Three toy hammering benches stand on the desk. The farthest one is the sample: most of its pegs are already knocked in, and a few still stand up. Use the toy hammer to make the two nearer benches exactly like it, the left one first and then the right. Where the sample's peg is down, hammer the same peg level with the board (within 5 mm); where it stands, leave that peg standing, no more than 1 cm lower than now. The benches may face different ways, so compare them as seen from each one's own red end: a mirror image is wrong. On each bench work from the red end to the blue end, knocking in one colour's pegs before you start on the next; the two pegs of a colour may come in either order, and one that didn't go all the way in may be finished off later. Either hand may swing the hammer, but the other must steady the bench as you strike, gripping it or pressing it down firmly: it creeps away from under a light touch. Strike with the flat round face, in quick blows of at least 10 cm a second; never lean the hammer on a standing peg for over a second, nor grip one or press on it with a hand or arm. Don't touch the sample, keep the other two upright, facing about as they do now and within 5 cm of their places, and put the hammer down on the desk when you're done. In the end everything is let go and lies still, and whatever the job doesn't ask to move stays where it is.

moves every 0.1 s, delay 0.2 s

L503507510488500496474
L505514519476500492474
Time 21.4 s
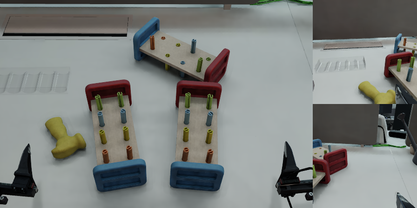C551 R573649347489502599599498511088 L433645342510502599599504490088

L508515527467498488485
L509516531462496485500
L510520533459493485500
L510523531458491486500
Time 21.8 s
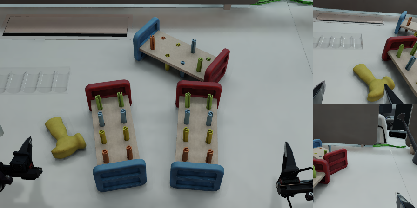C551 R573649347489502599599498511088 L435651349511535593599490492063

L510523530457488488500
L510523528456486490500
L509524525457484493500
L509526521457483495500
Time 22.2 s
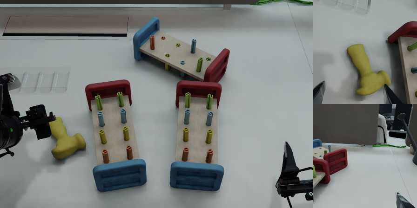C551 R573649347489502599599498511088 L438657362511573567596475511063

L506523510466486498500
L504518501474489499500
L502507495486494500500
L501501495494497500500
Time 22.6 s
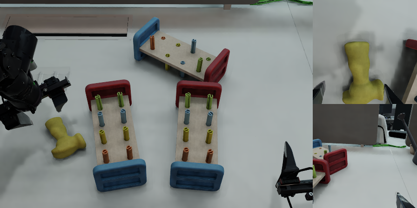C551 R573649347489502599599498511088 L441667374509597522588482543063

L500498495
L501498498
L501499498
L501499497
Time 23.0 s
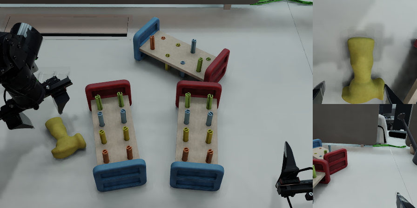C551 R573649347489502599599498511088 L441668374508599515587486548063

L500499498
hold
hold
hold
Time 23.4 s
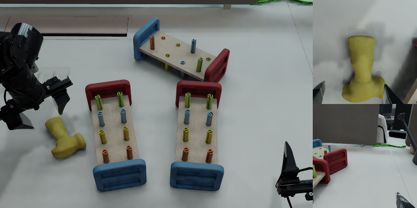C551 R573649347489502599599498511088 L441668373508599514587486548063

hold
L503513505501501500500
L506527509501502501500
L507537510
L504537509
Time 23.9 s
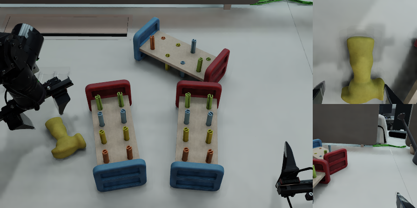C551 R573649347489502599599498511088 L442670374508599514587486548063

L501527508
L500519507
L500510504501500500460
L499506502501500501460
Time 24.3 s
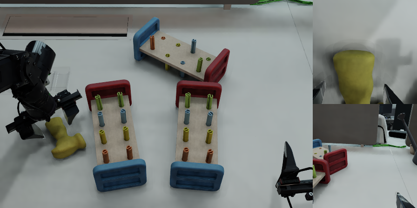C551 R573649347489502599599498511088 L444681376508599513587486547063

L499503500500500501460
L499503500500500501464
L499503500500500501464
L499503500500500501464
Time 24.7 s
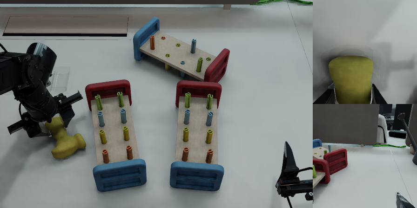C551 R573649347489502599599498511088 L444683377508599514587486546037

L499502500
L499502500
L499502500
L499502500
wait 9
R488498501500499490478 L496487499500499500490
R475496503500497480478 L493473499500498499490
R465489503503497468488 L488454494500491496490
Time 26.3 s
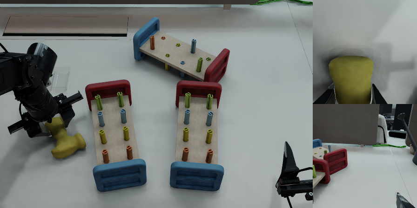C551 R573649347489502599599498511088 L444683377508599515588486546037

R461480503506497461500 L486440492502486493490
R458477503509497459500 L504440487501483491490
R458477503509497459500 L523446484499483490490
R457476503510496459500 L543457483498483489490
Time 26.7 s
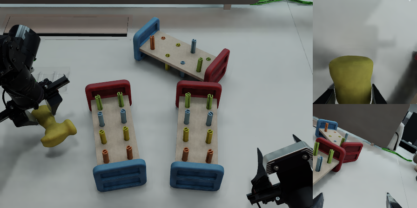C551 R556649347480510597587456522067 L439668376508598518581483556037

R456476503510496459500 L551464484498482488490
R455479502511495458500 L556471487497482488490
R455480501511494458500 L556473489497481488490
R454480501511493459500 L557476491496481488490
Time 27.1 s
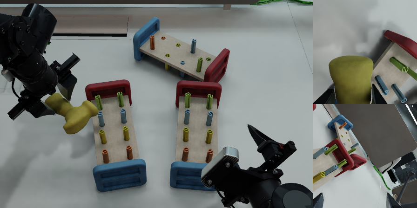C551 R537644348476512596547415523067 L455653373514597520566475571037

R454481501512493458500 L557480491495481489490
R457484502512494461500 L553483492495482490490
R460485503512494463500 L549484492495484490490
R471487506510496473500 L534488494496487493490
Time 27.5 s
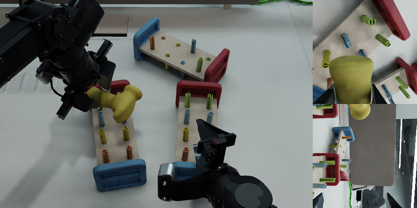C551 R519639347471513595493401512067 L477645371522595522546470584037

R481489507507497481500 L523491495496490494490
R491491505504499491500 L510494497497494497490
R496493503502499497500 L504495498498498498490
R499495501 L500495497
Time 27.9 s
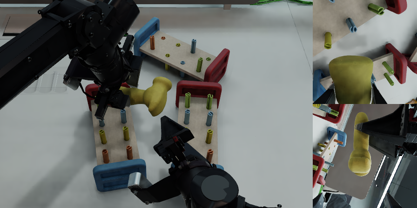C551 R508636349469513594460408500067 L490643371526594522531470590037

R499495501 L500495497
R499495501 L500495497
R499495501 L500495497
R500496500 L500496498
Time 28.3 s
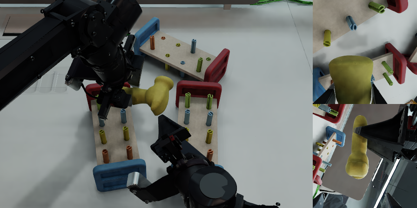C551 R508636349469513594458409498067 L490643371526594522530471591037

R500497500 L500497499
L500497499
L500498499
hold
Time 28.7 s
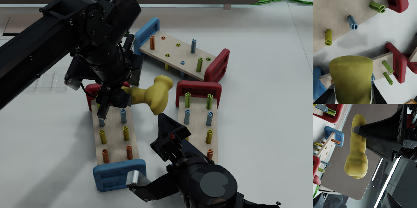C551 R508635349469512594459409498067 L490642370526594521530472591037

hold
hold
hold
R495503515500500502500
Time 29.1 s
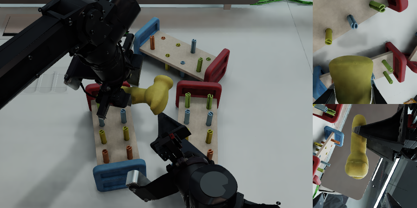C551 R508635349469512594459409498067 L490642370526594521530471591037

R491505529500499504500
R488505534500499504500
R487501532500499503500
R489500525
R492501520
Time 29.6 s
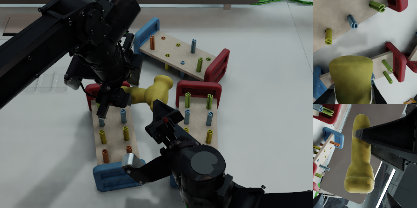C551 R505637359469512594460408499067 L490642370526594521529471591037

R495501511500499502460
R497500505501499502460
R498499502501499502460
R499499501500500501463
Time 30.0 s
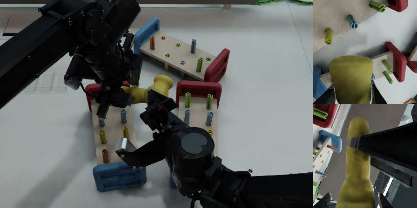C551 R502638366468513594461408499045 L490642370526594521529471591037

R500499500500500501463
R500500500500500501463
hold
hold
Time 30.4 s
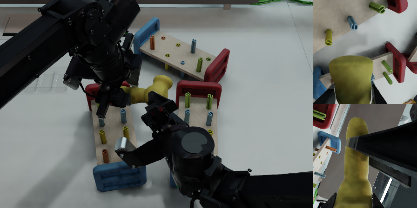C551 R502638366467512594462408499037 L490642370526594521529471591037

L501500500500500500526
L501500500500500500526
L501500500500500500522
L499500501501500501505
L499500502
L499500502
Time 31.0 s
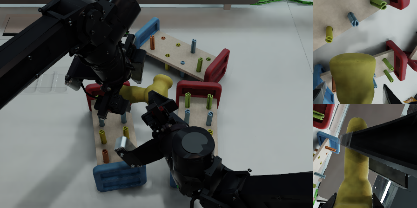C551 R501637366467512594463407499037 L491642370527594520530472591061

hold
L498497500
L497493499
L494483495
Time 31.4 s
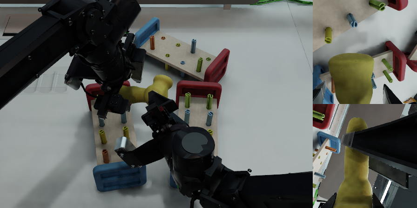C551 R502637366467512594463407499037 L490641370527594521530471591062

L491474492
R496503508493495504490 L483476488507510503500
R493507516486490509490 L477483484515520507500
R487510522475487515490 L468492480525531511500
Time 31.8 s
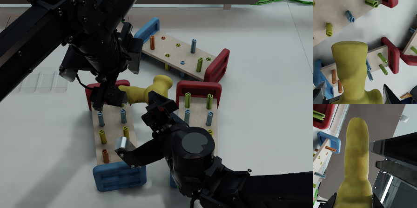C551 R501638366466513593463407499037 L489634368528593523531469590062

R482511522467486519490 L465497479532537512500
R476512520460488521490 L465505478535539515460
R473517517455489520490 L468509479536538516460
R472516514451493520490 L474518478536535519460
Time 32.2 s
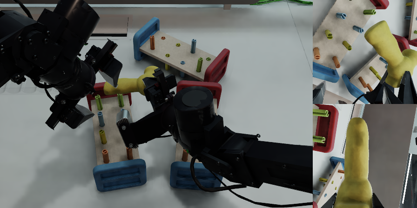C551 R498639375452528583477404519037 L478631358527589536560455566062

R472514511448497519490 L480523477536533520471
R471511507445501518490 L494528480536530521484
R470510504442503517490 L505532482536527521500
R471509500443506515490 L517531490534523521500
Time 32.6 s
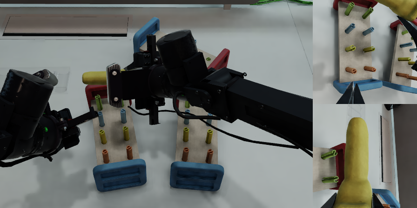C551 R485644384434557550498432574037 L466641344531573560591458504001

R472508497443507513490 L522527496533519520500
R473507495462505507490 L519518502526513515500
R477507493481502502490 L512510504520508510500
R485502492493500500490 L507501505512503504500
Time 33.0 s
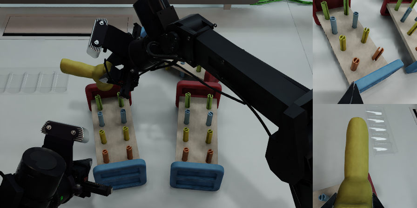C551 R472647388426566515513491599037 L472656338535557575593490465000

R493498493497499501490 L503498503506501501500
R500498496 L501497503
R501497497
R500497496
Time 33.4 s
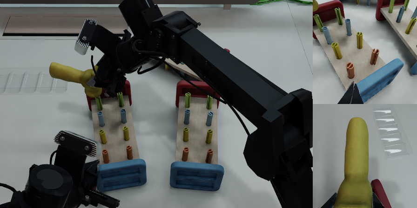C551 R467649386426566510514501599037 L474658339535549580591501459000

R500497496
R500497497
R500496497
R500497498
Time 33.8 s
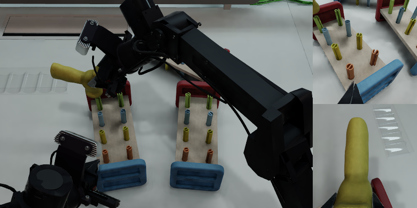C551 R467650386426566509514502599037 L474658339536548580591501459000

R500497499
hold
hold
hold
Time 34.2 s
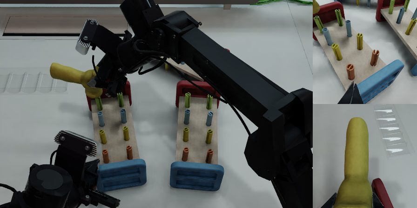C551 R468649386426566508514503599037 L474658339535548580591501459000

hold
R502498502501499500490 L502507502
R504498504502499500490 L503514505
R503499503 L502515503
R502502503 L503511501500501499500
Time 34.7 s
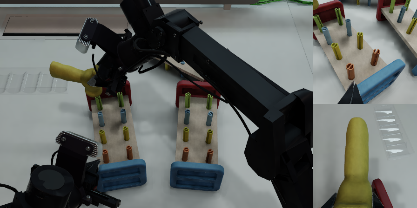C551 R468648386425566508513503599037 L474660340535548580591502460000

R501502501 L501513497497502502500
R501502501 L497519493494502506500
R501517501 L494526489492503509500
R501532501 L492533486490503511500
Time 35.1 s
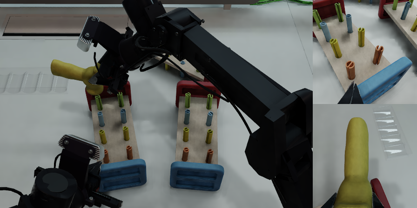C551 R468648387425566509513502599037 L474663341534547581592501461000

R503554500 L492531487490503511500
R505566499 L493528488491503509500
R504552500 L492528487491503509500
R503535502500501496490 L493528487491503509500
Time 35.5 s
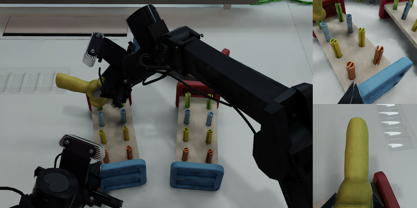C551 R469658385423564508512502599037 L474663341534548581592502461000

R501488504499502494490 L492528487491503509500
R498454506499502494490 L492528487491503509500
R512452493496509487490 L492528487491503509500
R528471479493517479490 L492528487491503509500
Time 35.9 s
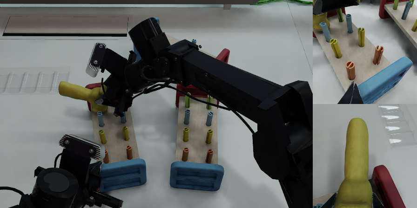C551 R469660386424564509512501599037 L474663341534548581592502461000

R536500475489521474490 L492528487491503509500
R534507479491521476490 L492528487491503509500
R523521490495514485490 L492528487491503509500
R512534498498507493490 L492528487491503509500
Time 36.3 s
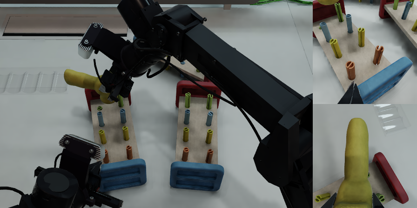C551 R477648380442580516529502596037 L474663341534548581592502461000

R507553501500503498490 L492528487491503509500
R507563501 L492529487491503509500
R506545502 L492529487491503509500
R506529502500502496490 L492528487491503509500
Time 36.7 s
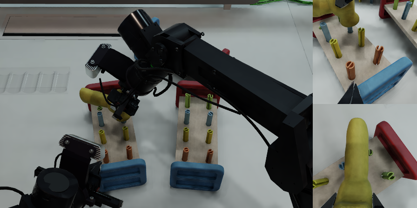C551 R481660377449584518536502593037 L474663341534548581592502461000

R503487503499501495490 L492528487491503509500
R501456505498502495490 L492528487491503509500
R489453486499492497490 L492528487491503509500
R479468465499484497490 L492528487491503509500
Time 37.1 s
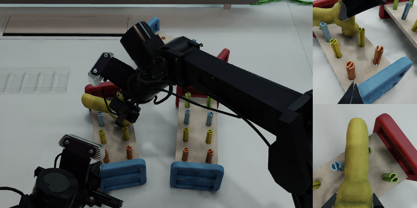C551 R481660378450584519537501593037 L474663341534547581592502461000

R475497455497480496490 L492528487491503509500
R476508459497480497490 L492529487491503509500
R489524481499489498490 L492529487491503509500
R498538495500496498490 L492528487491503509500
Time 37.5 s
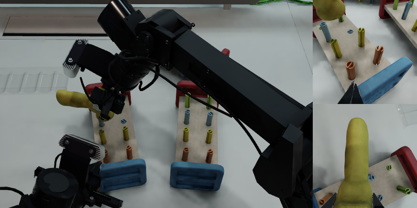C551 R472647367447584509519501598037 L474663341534547581592502461000

R504553501 L492528487491503509500
R505558502 L492528487491503510500
R505547502 L492528487491503510500
R505531502500501496490 L492528487491503509500
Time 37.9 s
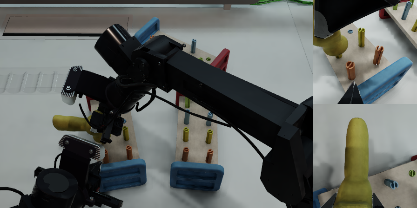C551 R471659362445584505512502599037 L474663341534547581592502461000

R503487503499501495490 L492528487491503509500
R501457504499501494490 L492528488491503509500
R515454504499501496490 L492528487491503509500
R531470503 L493528487491503509500
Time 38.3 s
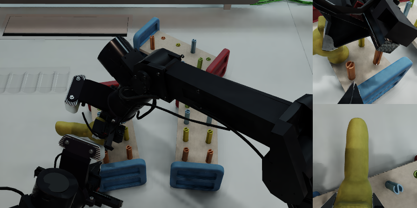C551 R471660364446584506512501599037 L474663341534547581592502461000

R537495503497500496490 L496518491494503506500
R535501506 L498507495497502502500
R519502503 L498510494496502503500
R505502499 L498512494496502504500
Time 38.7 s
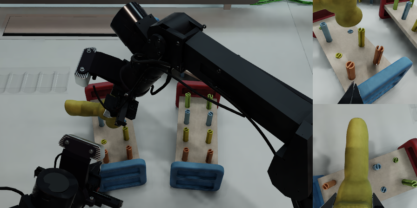C551 R480649366447585506514502599037 L474663341534547581592502461000

R499502498 L498512494496502504500
R499502499 L498513494496502504500
L499513494496502504500
L499512494496502503500
